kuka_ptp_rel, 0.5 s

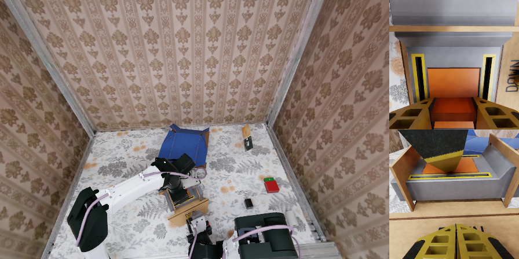R joints 87 101 17 54 63 30, 161 -28 78, 90 35 -24, 36 -93 -4, 0. L joints -50 106 86 -61 1 18, 245 14 122, 9 -14 -99, -93 -38 -3, 36. Camera -89 -35 896, 67 -4 -74, -7 -100 -1

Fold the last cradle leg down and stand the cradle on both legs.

R: PTP_REL {A1 -2.22, A2 9.18, A3 0.71, A4 10.76, A5 -1.91, A6 -2.50}
L: PTP_REL {A1 0.02, A2 -0.07, A3 -0.05, A4 -0.02, A5 0.05, A6 0.06}
L: GRIP(0.0)
